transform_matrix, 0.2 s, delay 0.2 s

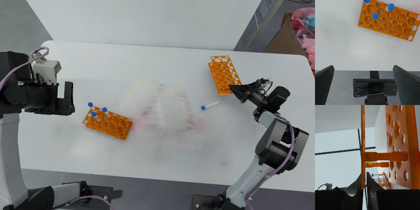R 517 -342 144, 72 69 -9, -10 -2 -99, 4. L 270 326 322, 48 2 -88, 0 -100 -3, 87. Camera 48 -17 854, 43 3 -90, 8 -100 1
right matrix: 0.686 -0.102 0.720 0.517 -0.725 -0.019 0.688 -0.342 -0.057 -0.995 -0.087 0.144; gripper: 0.004
left matrix: 0.876 -0.001 0.482 0.270 -0.014 -1.000 0.023 0.326 0.482 -0.027 -0.876 0.322; gripper: 0.087

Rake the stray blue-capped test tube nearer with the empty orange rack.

right matrix: 0.688 -0.099 0.719 0.565 -0.724 -0.024 0.689 -0.374 -0.052 -0.995 -0.088 0.137; gripper: 0.000
left matrix: 0.875 -0.001 0.484 0.270 -0.014 -1.000 0.023 0.326 0.484 -0.027 -0.875 0.322
